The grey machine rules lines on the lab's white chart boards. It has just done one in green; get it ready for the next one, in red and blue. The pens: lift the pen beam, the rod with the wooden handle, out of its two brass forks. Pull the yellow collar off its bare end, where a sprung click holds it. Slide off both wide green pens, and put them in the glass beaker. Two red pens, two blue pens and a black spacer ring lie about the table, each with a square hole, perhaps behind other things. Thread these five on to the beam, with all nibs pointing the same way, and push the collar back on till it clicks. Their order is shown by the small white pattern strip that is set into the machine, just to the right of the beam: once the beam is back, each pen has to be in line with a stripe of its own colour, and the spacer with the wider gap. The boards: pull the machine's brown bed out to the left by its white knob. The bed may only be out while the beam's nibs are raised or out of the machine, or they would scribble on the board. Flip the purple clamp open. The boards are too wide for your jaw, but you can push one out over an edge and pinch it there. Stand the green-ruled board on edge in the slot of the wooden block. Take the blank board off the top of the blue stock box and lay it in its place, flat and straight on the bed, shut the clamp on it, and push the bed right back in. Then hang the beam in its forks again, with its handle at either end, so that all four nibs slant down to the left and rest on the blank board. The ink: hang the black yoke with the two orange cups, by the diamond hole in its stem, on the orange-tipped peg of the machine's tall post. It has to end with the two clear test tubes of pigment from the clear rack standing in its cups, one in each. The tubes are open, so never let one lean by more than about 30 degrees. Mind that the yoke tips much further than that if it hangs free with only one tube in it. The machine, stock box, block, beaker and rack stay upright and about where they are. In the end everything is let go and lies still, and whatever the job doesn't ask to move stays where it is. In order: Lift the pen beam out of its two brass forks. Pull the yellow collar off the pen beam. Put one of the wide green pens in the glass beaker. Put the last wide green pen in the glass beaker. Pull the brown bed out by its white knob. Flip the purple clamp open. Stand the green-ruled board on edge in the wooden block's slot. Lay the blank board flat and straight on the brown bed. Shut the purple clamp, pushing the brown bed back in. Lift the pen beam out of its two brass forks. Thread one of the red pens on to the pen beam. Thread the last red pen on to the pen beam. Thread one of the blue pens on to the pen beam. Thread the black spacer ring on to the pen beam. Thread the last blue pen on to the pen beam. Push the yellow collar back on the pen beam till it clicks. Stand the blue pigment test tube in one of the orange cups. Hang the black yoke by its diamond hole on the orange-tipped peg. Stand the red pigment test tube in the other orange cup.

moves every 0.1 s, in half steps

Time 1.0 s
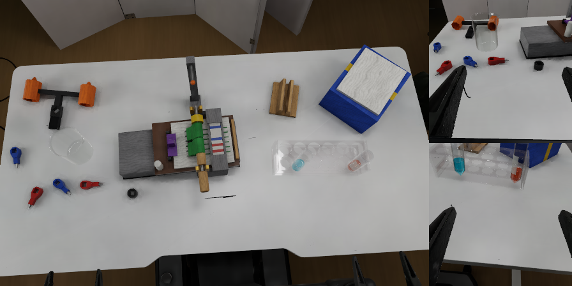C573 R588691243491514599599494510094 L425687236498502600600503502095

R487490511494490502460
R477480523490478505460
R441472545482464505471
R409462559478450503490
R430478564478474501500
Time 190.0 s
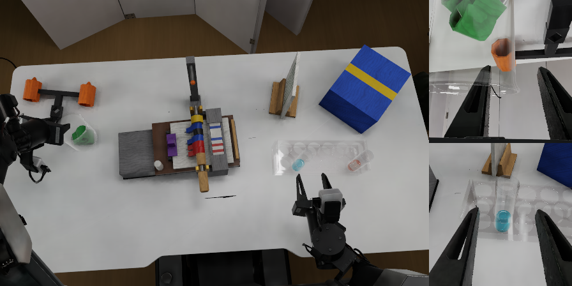C573 R556691288496526596600499504050 L400703326515582556403500526047

hold
hold
R501512516500500500506 L500500500500500500460
R500522532500500500506 L500500500500500500460
R501532546 L500500500500500500467
R501534550 L500500500500500500487
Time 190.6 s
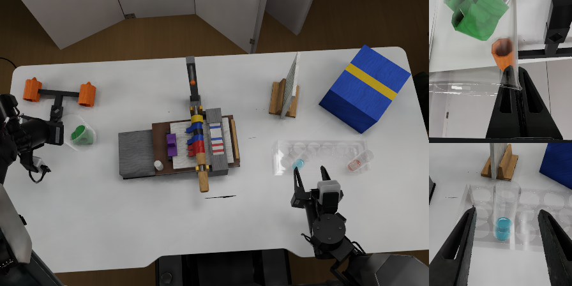C573 R556693293495526597600500505055 L400703326515582556403500526006

R501526548
R500518542
R498512538
R498510534
R499506522 L500494494
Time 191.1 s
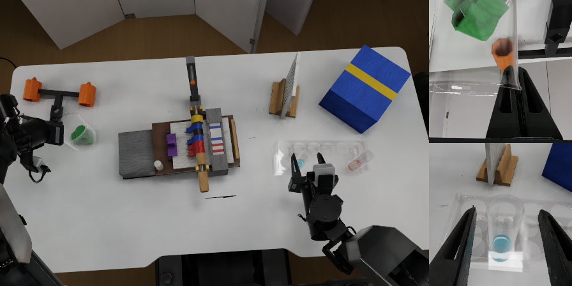C573 R556698303496527596600500504056 L400703326515582556403500526005

R499502510 L503490490
L503490480
L501490474
L502492470
L500492470
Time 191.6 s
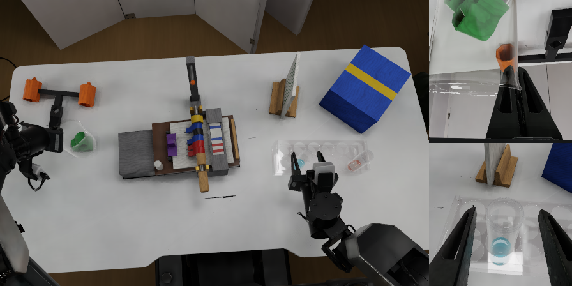C573 R556698303496526596600500504056 L400703320515582555403500526005

L502492468
L502492470
L503496478
L503500488
L502500496
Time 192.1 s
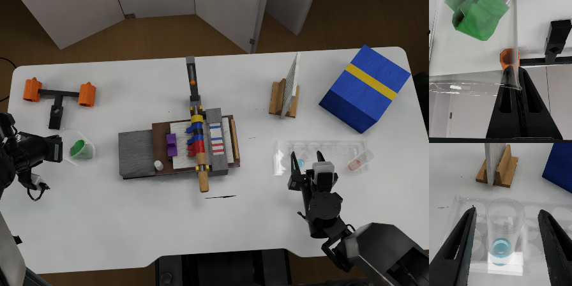C573 R556698304496526596600499504056 L401703315515582555403500526005

hold
hold
hold
R500500500500498502460 L500500498500500500540
R500502500500498502460 L500498498500500500540
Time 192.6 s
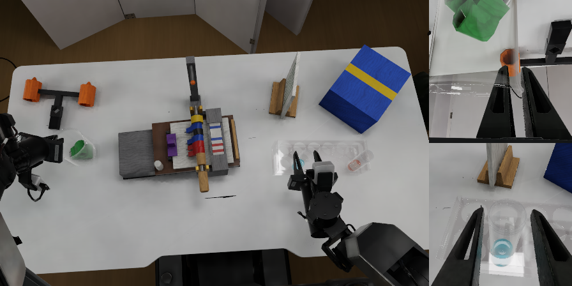C573 R556698304495526596600500505035 L401703315515582555403500526024

R502502498500500500469 L500498500500500500532
R500502498498500500482 L500498502500500500512
R500502498498500500482
R500502498500500500482
hold
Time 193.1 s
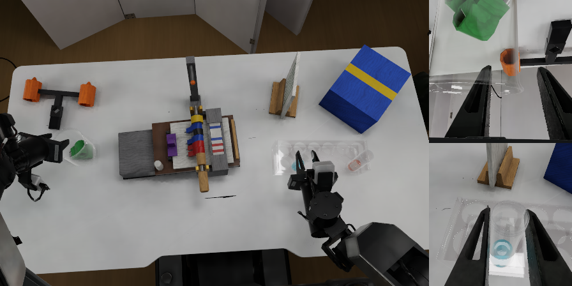C573 R556698304495526596600500505029 L401703315515582555403500526046

hold
hold
hold
L500482498
L500464498
R500484500 L498452502
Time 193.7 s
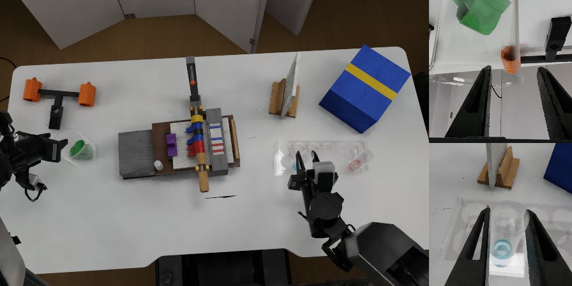C573 R556698304495526596600500505029 L401699314515583554403501526046

R500470500 L498448504
R500454500 L492460508504498498500
R498440502 L485470511504496496500
R498424504506500504490 L465480522504488500500
R498420504506500504490 L448484531506482504500
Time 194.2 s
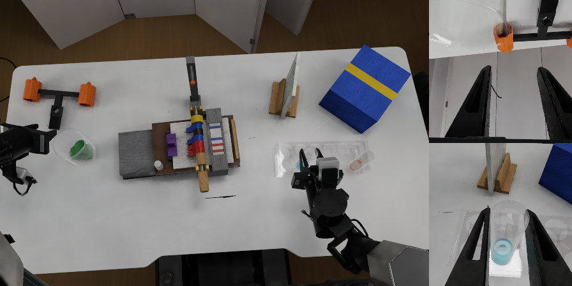C573 R556690303496529596600498505029 L398690317514580558403501523046

R498414504506500504490 L442508541506484502500
R498412502 L441524545504488500500
R498418502504500504490 L451554549500488498500
R498424502 L463576552496490496500
R500452502 L484572541492492498500
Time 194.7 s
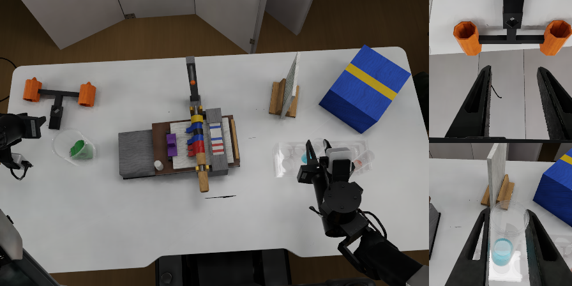C573 R556673303496528596600499505029 L386699329508579560401501511046

R500474502 L500558532492492502500
R500492502 L507528518
R500494502 L508506508
R500494502
R500494502
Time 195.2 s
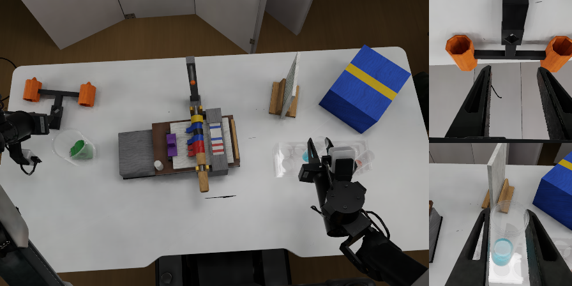C573 R556671303496528596600500504029 L387705332506581558400501509046

R500496502
R500496500
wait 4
L498516502498500500500
L496532504496500502500
L498542504492500502500
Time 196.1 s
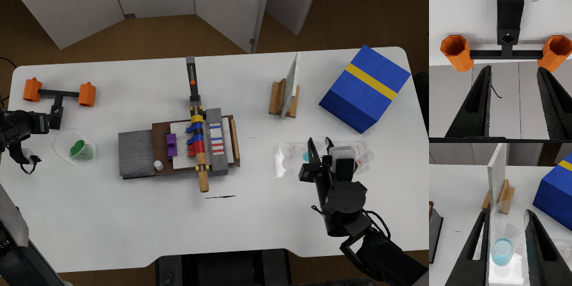C573 R556671304496527596600500505029 L386707332504581558400499508046

L502556502488500499500
L504554502488502499500
L506550502490502499500
L508542502492502500500
L508536502492500500500
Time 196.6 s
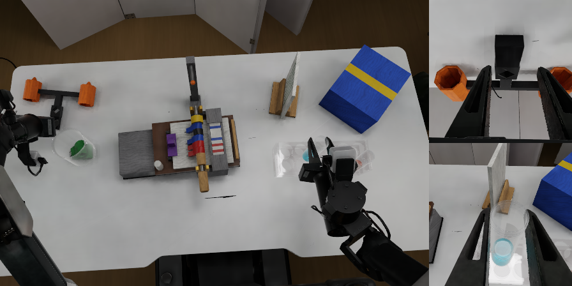C573 R556671304496527596600500505029 L385717333504586551400500508046

L510532503494500500500
L510530505494502500500
L508520502
L506512500
L506504500
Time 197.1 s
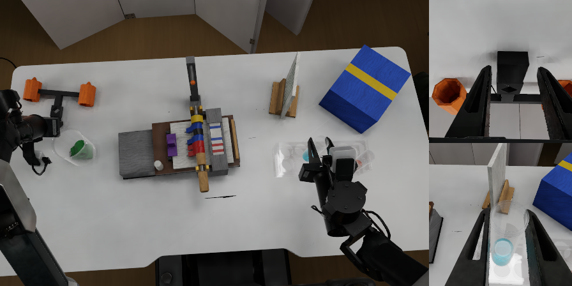C573 R556671304496527596600500505029 L386721333504587549400500508046

L504502500
L504502500
L504504500
L504504500
L502504500
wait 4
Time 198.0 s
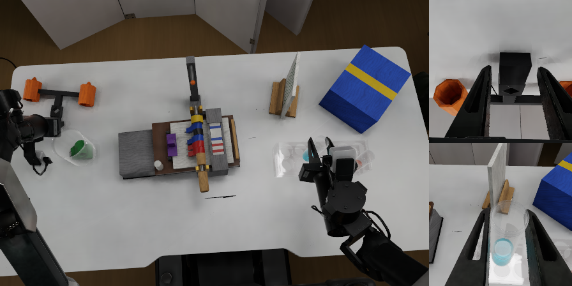C573 R556671304496527596600500505029 L387722333504587549400501508046

R485490487500494500490 L500500500500500500460
R469480474500486500490 L500500500500500500460
R449458449502474502490 L500500500500500500468
R438444431502468502490 L500500500500500500475
R426432416506458504490 L496480498504500500475
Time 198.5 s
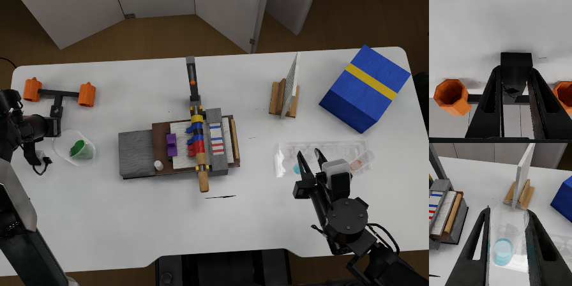C573 R546663293478528593597501523029 L387722333504587549400501508026

R419430409508448508490 L490462493508500498475
R415430409506444506490 L490438493512500499490
R415430413504444502490 L488416497518498499490
R420436424502450498490 L494402498522498499490
R430444432498456494490 L498400494520498499490
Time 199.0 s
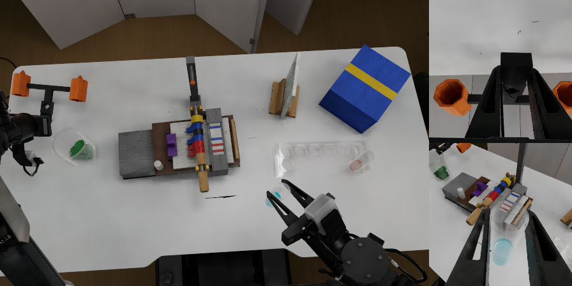C573 R525647272437525574576501564029 L386709331506583556400501508026

R451460451498470496490 L516402497520510505490
R466470468500480498490 L534404502522522509490
R479496479500488498490 L566404508525540519490
R487512487500494498490 L591404513525554527490
R492520494 L606408510527560527490
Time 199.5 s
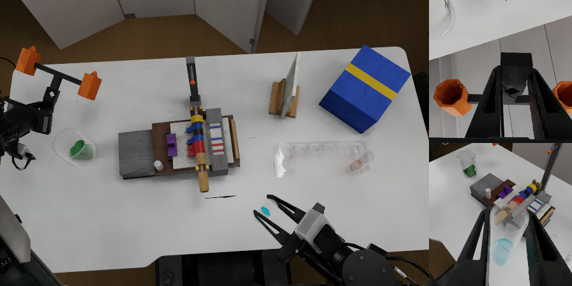C573 R519643265428526565567501574029 L399689332514574566409483538026

R496530498 L606412506529560528490
R498522500 L604416500530556530490
R498512500 L608418498530556530490
R498504500 L612424494532558530490
L611428490533556528490
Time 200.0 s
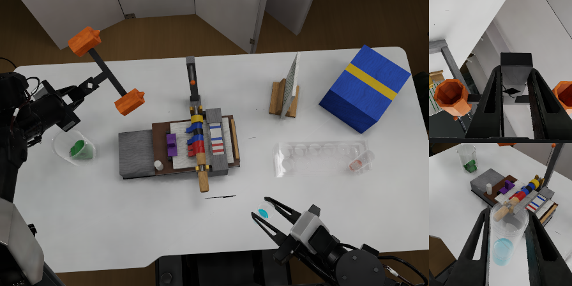C573 R518646265428527564567501575029 L422674332529565570444452567026

L611432486535556526490
L613436486537556526490
L613442484539554526490
L613448482539554526490
L611454480541554524490
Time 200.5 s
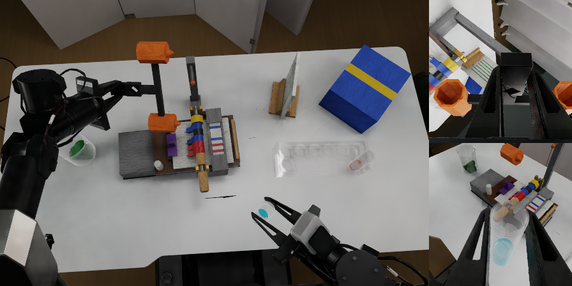C573 R518646265428526564567500574029 L452661329551553568500421561026

L611458480543552522490
L609466478543552522490
L609474478543552522490
L607478480545550518490
L607480480545550518490
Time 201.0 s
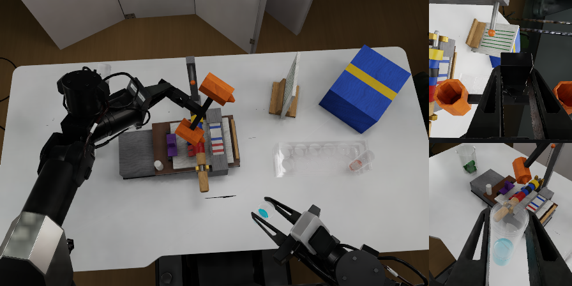C573 R518646265428526564567500574029 L479655324570541559538409517026

L603490478545550518490
L599494477547548517490
L593494475549546515490
L592498471549546515490
L588502469551546515490
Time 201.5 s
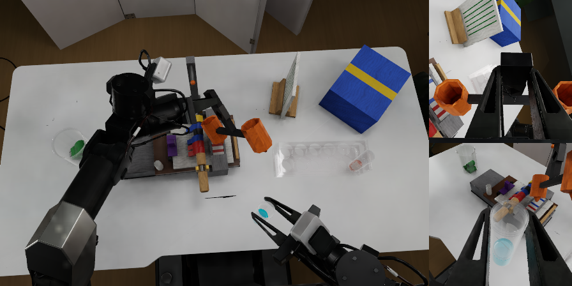C573 R518646265428526564567500574029 L502655318585533541549423460026

L586504467551546513490
L578508464551546511490
L574510462551546511490
L565514455550546509490
L559514449548546509490
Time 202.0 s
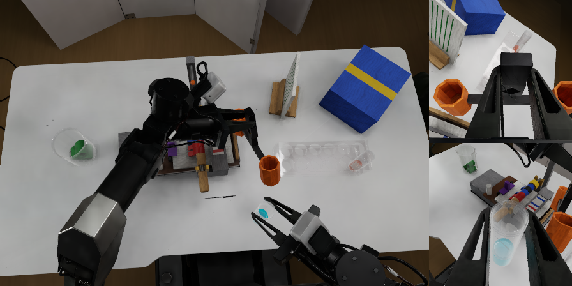C573 R518646265428526564567500574029 L520660309594530518529459414026

L547514438548548509490
L540510432548550507490
L519500413540550504490
L504488398536552504490
L491480413524540501490
